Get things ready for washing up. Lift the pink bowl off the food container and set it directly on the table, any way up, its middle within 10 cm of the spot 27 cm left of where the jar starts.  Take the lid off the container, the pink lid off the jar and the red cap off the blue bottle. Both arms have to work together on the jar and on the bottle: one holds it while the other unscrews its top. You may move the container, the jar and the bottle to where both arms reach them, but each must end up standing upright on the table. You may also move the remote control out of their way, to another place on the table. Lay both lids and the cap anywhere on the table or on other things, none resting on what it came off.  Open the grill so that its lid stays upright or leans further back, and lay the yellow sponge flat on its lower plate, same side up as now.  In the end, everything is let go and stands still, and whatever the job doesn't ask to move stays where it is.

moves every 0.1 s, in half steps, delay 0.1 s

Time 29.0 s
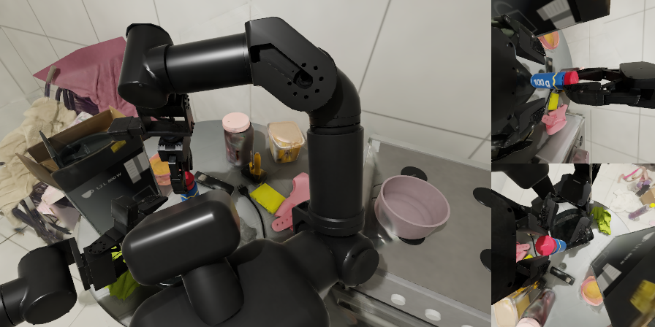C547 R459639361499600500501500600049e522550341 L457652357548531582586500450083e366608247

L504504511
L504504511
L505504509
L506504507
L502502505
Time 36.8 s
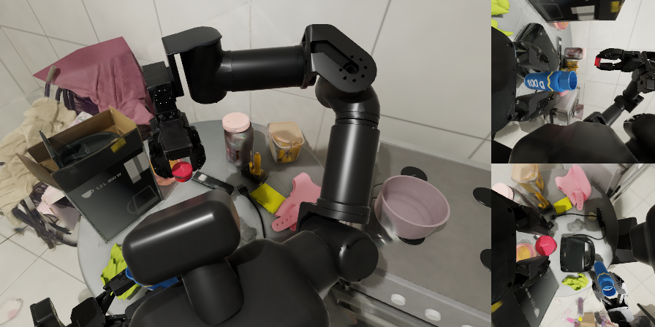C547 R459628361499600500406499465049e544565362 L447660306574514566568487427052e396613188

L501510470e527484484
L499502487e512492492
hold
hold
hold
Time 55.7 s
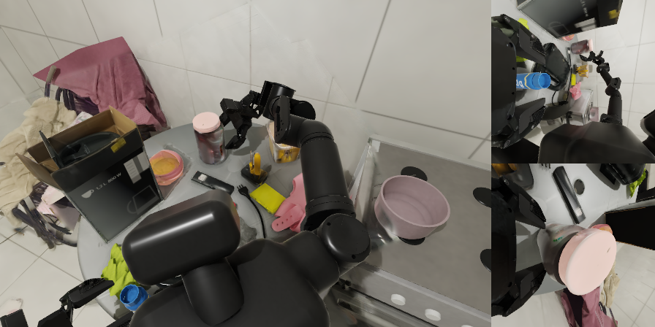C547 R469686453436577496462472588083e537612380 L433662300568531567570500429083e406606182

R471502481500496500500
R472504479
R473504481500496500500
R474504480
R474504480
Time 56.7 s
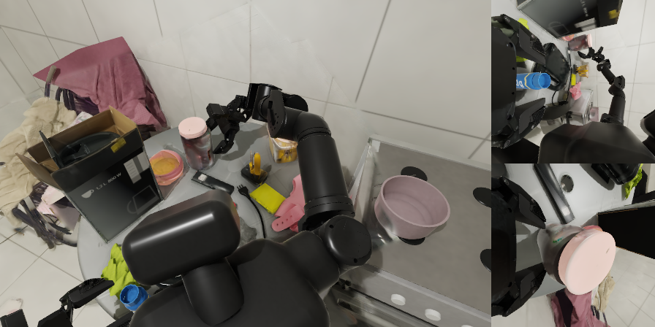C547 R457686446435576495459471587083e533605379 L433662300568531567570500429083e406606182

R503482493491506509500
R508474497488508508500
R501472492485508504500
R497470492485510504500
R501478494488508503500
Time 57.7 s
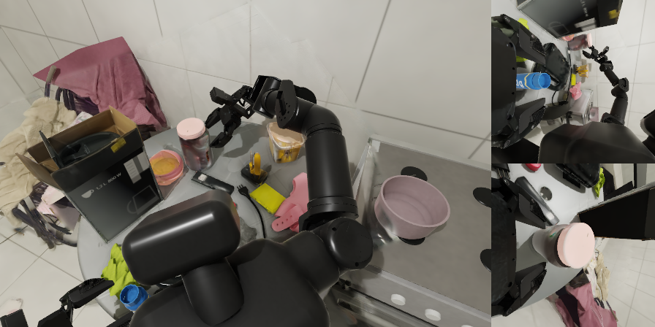C547 R457674443428568489474488596083e538599379 L433662300568531567570500429083e406606182

R499482493490506502500
R500478491486508502500
R499470493485508504500
R500482496490506502500
R497494497
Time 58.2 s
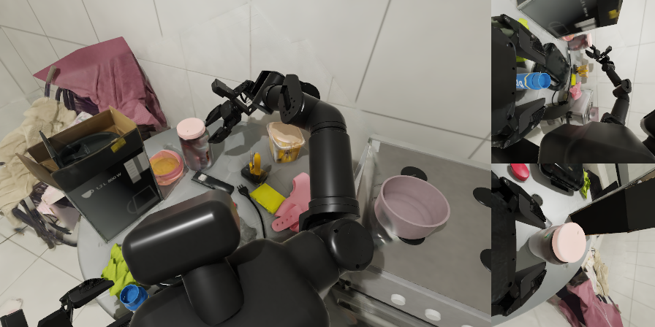C547 R457668442425565487481498598083e539596378 L433662300568531567570500429083e406606182

R494498495
R491498496
R489498495
R489500495497500501500
R491500496
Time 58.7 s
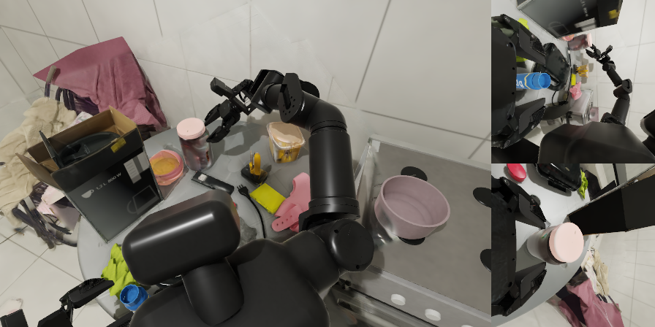C547 R456667442425564487482499598083e539595378 L433662300568531567570500429083e406606182

R493502497
R495502496
R497502497
R497502497
R497502497
R497502497
R497502497
R499502497
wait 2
L501496507503500499500e495506502
L508486530508500497500e478522510
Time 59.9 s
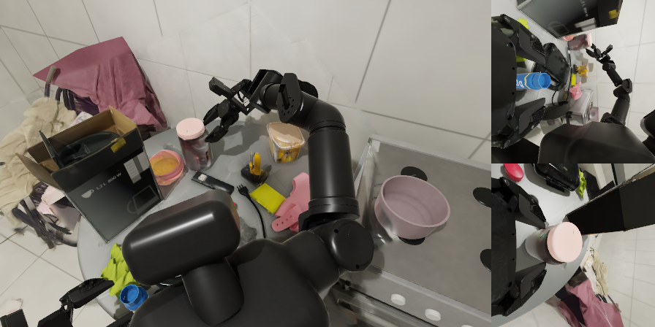C547 R455667441424564487482499598083e538595378 L433662300568531567570500429083e405607183

L517472558517502497500e456542524
L531458582521504496500e435556541
L545446595523506497500e421560559
L558438599524510500500e411554580
L571434596523512504500e406540600
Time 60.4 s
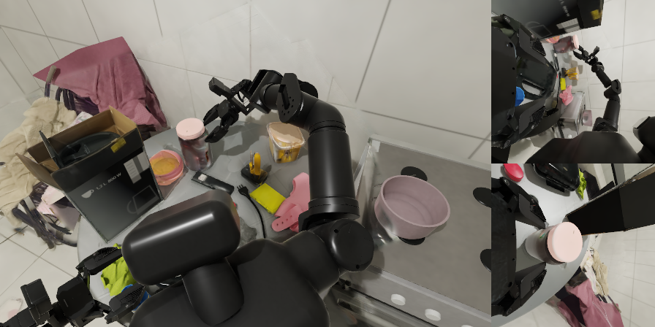C547 R455667441424564486482500598083e538595378 L439653319570519569569509428083e391617193

L579438586520512509500e410516617
L586448572519514515500e417486625
L583464559514512522500e432460627
L573478548512508527500e450442620
L558490537510506531500e467424606
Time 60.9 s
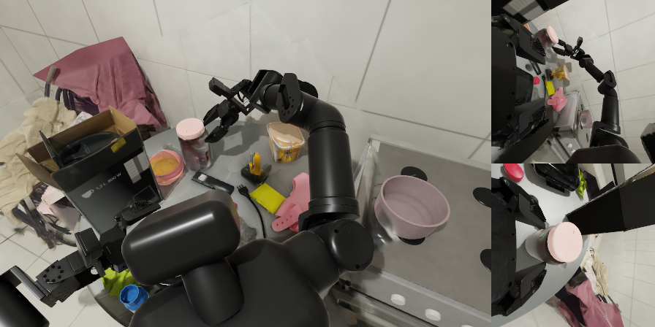C547 R455667441424564486482500598083e538595378 L458641339573517566561528426083e371616221

L541504532508502535500e482408593
L526506525507502532500e496416571
L512508517505500524500e503438547
L504506511504498515500e504462526
L503502503502500505500e502484510
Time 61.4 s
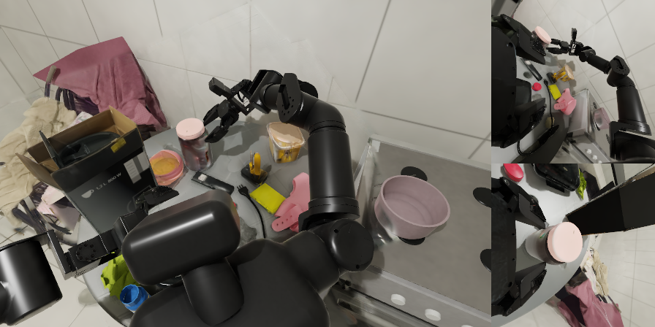C547 R455667441424564486482500598083e538595378 L466642346568530567551546427083e368599240

hold
hold
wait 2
L491512511501498507500e500496509
L467542540503496523500e500488533
L433574580504496544500e503480565
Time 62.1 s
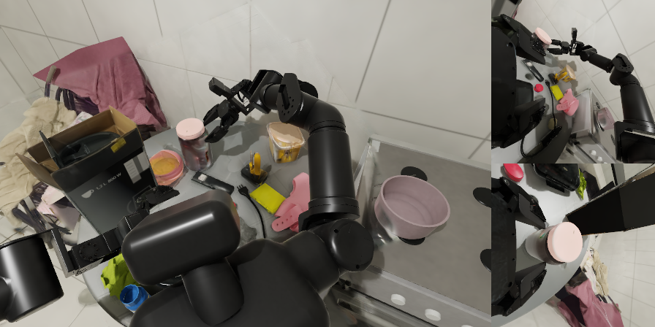C547 R455667441424564486482500598083e538595378 L464644348566534568549549428083e368597244

L409586619510494561500e508478598
L400576652517492569500e516484624
L410548679524490568500e527498639
L432516693529490562500e540516645
L464480692533490552500e550532641
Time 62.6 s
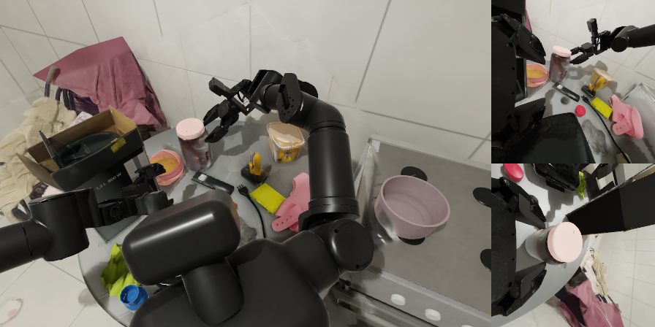C547 R455667441424564486482500598083e538595378 L440661385534552578517579441083e373594270

L491458676535488540500e557542627
L511450645532488526500e558546605
L518456605526488516500e549540577
L515470559515492507500e532528545
L510488522506498501500e512512517
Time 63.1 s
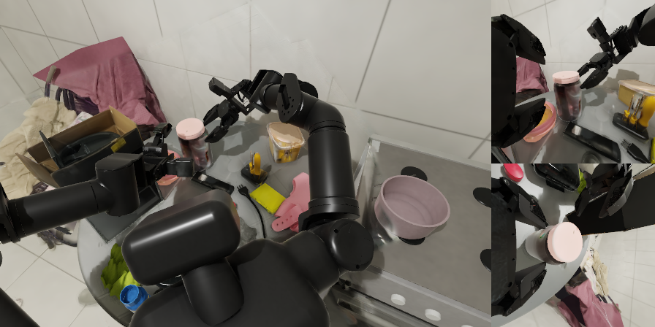C547 R455667441424564486482500598083e538595378 L438651422511536593496593464083e385602297

L499498506
hold
hold
hold
L499502497498500499460
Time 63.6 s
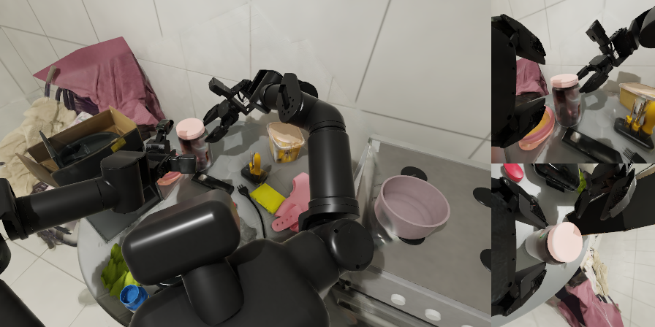C547 R455667441424564486482500598083e538595378 L439650424511534593496594466083e386603299

L498502499500500500460
L500500500500500500460
L500500500500500500461
L500500500500500500477
L500500500500500500487
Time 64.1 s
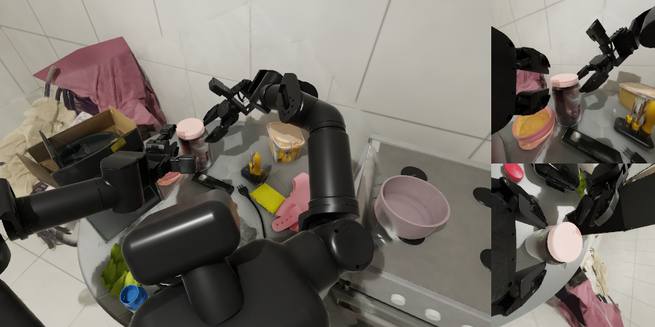C547 R455667441424564486482500598083e538595378 L438650423511534593496594466035e386603299

L500500500500500500495
hold
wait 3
R498500499 L504500511
L505502522
L508500526
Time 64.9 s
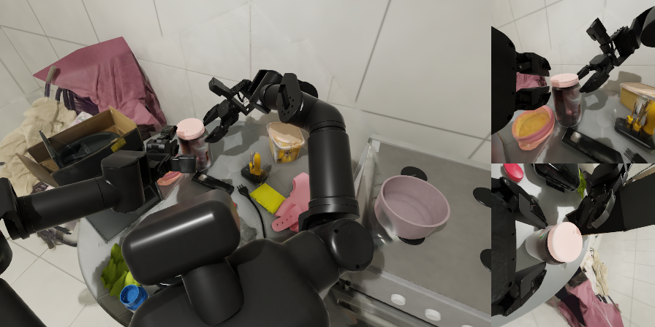C547 R455667441425564486482500598083e538595378 L439651425510534593496594466027e387603300

L509500524
L512498521
L511498514
L514498502500496500500
L520500494
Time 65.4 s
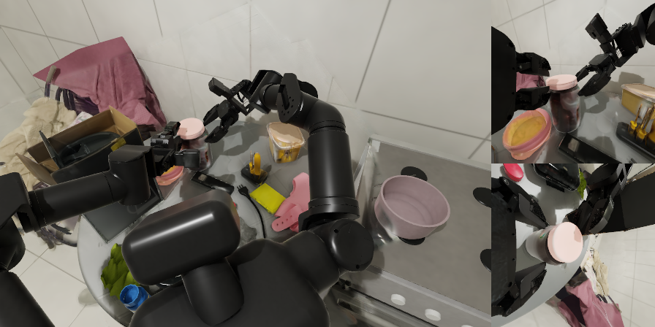C547 R455667441425564486482500598083e538595378 L440651429509535593497594466027e390604303

L523498493501498498500
L522500495501498498500
L527498493500498500500
L529498493
L531498494501500498500
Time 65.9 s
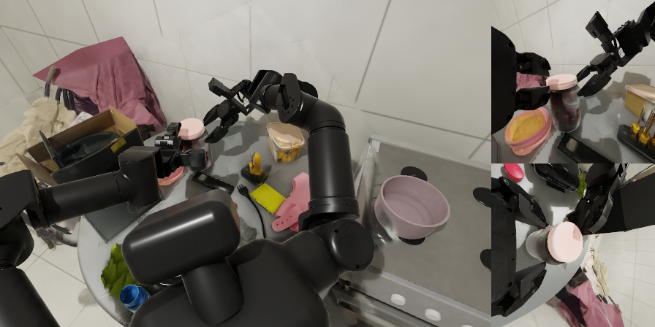C547 R455667441425564486482500598083e538595378 L441651428504535594498594465026e393605305

L533498495501500498500
L536498494499500497500
L536498494
L537496495501504498500e509516509
L537498495e509518509
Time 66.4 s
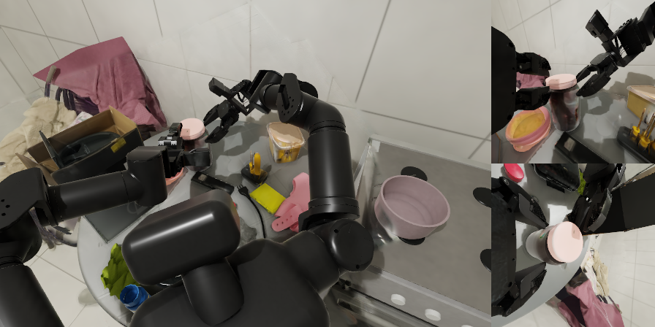C547 R455667441425564486482500598083e538595378 L442651428499535594499594465026e395605307

L539498496502502496500
L542498495
L544498496
R496498500 L544498496499504497500
R496498500 L544498496
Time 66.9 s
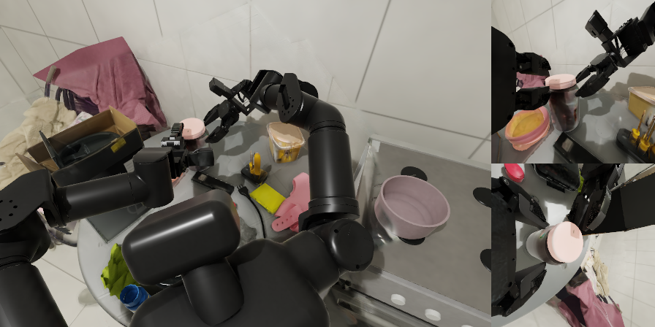C547 R455667441425564486482500598083e538595378 L443651428496534594500594466026e396608309

R496498500 L545498498
R495498498 L540498498501504498500
R493498497 L534498498
R496498498 L511498500
hold
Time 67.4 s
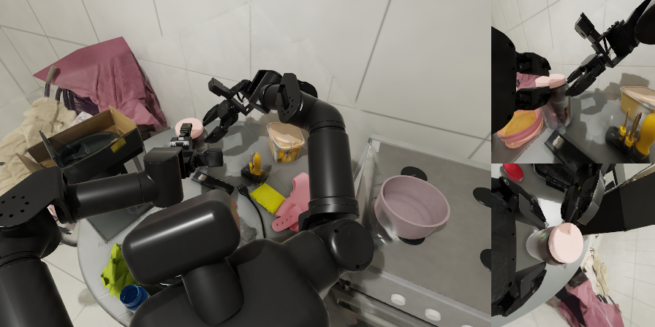C547 R454667441425564486482500598083e538595378 L450651427498535594501594465026e399609311

hold
hold
L491498491
L485498484500504500500
L480500482
L487500490
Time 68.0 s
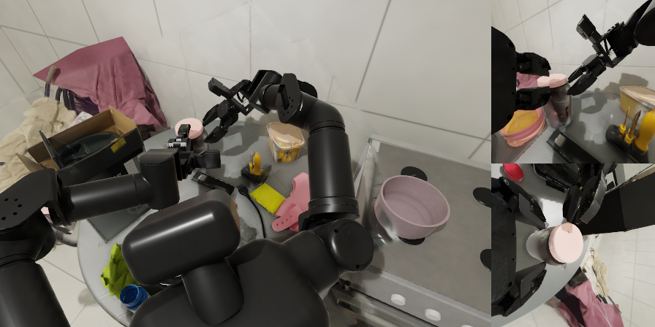C547 R454667441425564486482500598083e538595378 L449651425499535594501594465026e397608309

R500500500 L490500498500504500500
R497500501 L486498502500508500500
L477498503
R497502501 L479498504502504501500
R496502498 L483498503
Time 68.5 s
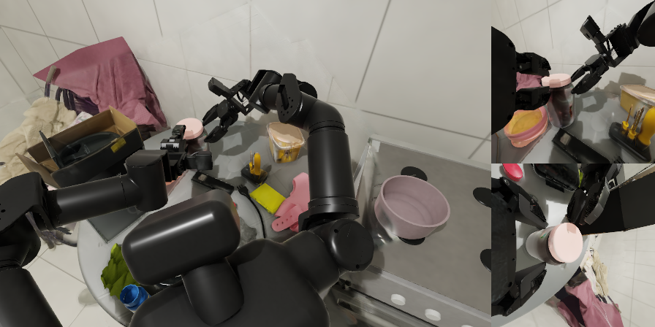C547 R454667441424564486482500598083e538595378 L445650425504535594500594465026e393607306

R496500498 L479502502499502502500
R496500500 L486500502499504502500
L486498502
L486498502
L489500504500502500500
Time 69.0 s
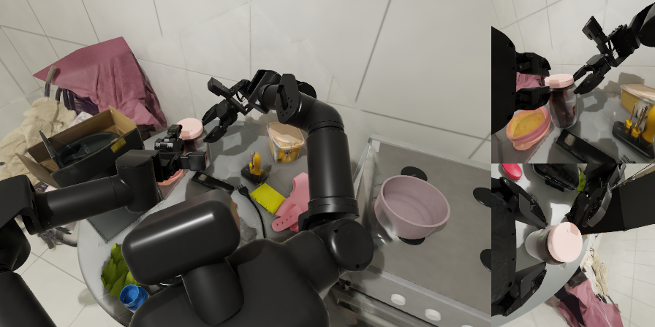C547 R454667441424564486482500598083e537595378 L442650425506535594498594465026e390606303

L491500505e491508491
L489500506499502502500
L493500506
L491500505500502500500
L489500504500504500500
